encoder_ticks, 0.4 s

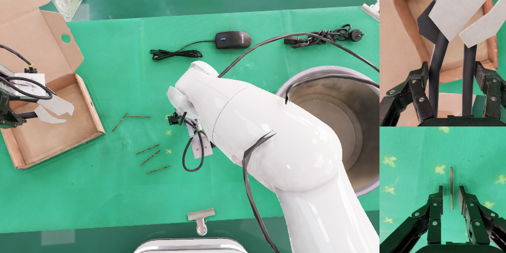R joints -78 101 70 32 -91 -60 -58, 423 -25 13, 6 1 -100, -26 97 -1, 22. L joints -120 51 90 -55 95 86 -22, 430 372 177, 2 4 -100, -99 -12 -2, 64. Camera 252 -20 953, 16 0 -99, -2 -100 0
1165,3197,2840,2409,1015,1364,1393,22,680,2634,3071,1427,3125,3021,1798,64

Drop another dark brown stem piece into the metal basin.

1164,3198,2841,2408,1017,1364,1395,22,680,2634,3071,1427,3125,3021,1798,23
